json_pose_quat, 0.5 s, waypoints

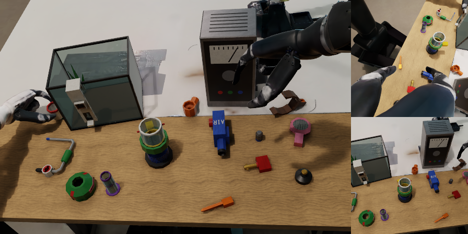R 430 -157 257, -36 60 -72, 87 49 -2, 52, tips -18 68 182, -20 140 190, -26 87 129, -44 91 126, -64 96 121. L 548 349 35, 29 -76 -59, 94 34 3, 35, tips 10 93 158, 9 157 163, 19 114 109, 37 109 105, 54 114 103. Camera 12 -189 710, 60 23 -76, 19 -97 -14
{"right": {"position": [0.430, -0.157, 0.257], "rotation": [0.331, -0.470, -0.798, -0.180], "gripper": 0.052, "thumb": [-0.018, 0.068, 0.182], "index": [-0.020, 0.140, 0.190], "middle": [-0.026, 0.087, 0.129], "ring": [-0.044, 0.091, 0.126], "little": [-0.064, 0.096, 0.121]}, "left": {"position": [0.548, 0.349, 0.035], "rotation": [0.380, 0.515, 0.726, -0.251], "gripper": 0.035, "thumb": [0.010, 0.093, 0.158], "index": [0.009, 0.157, 0.163], "middle": [0.019, 0.114, 0.109], "ring": [0.037, 0.109, 0.105], "little": [0.054, 0.114, 0.103]}}

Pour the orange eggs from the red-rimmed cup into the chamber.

{"right": {"rotation": [0.331, -0.471, -0.798, -0.180], "gripper": 0.056}, "left": {"position": [0.543, 0.355, 0.029], "rotation": [0.372, 0.506, 0.736, -0.255], "gripper": 0.000, "ring": [0.036, 0.109, 0.105]}}
